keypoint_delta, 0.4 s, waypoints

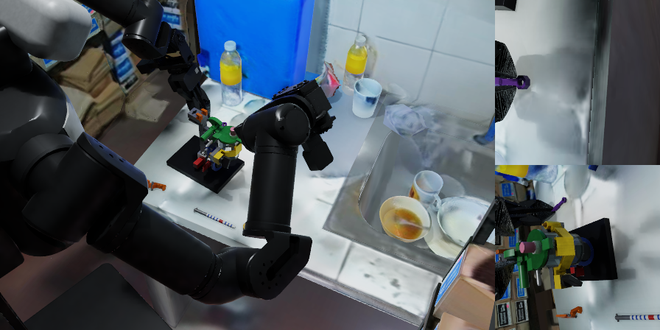R -10 848 848, -52 71 48, -70 -2 -71, 25. L -118 1055 1094, 35 92 -15, 40 0 91, 6. Camera 1068, 0 76 65, 100 0 0

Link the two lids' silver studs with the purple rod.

R475485521524499511541523513 L500466498498500495503500506
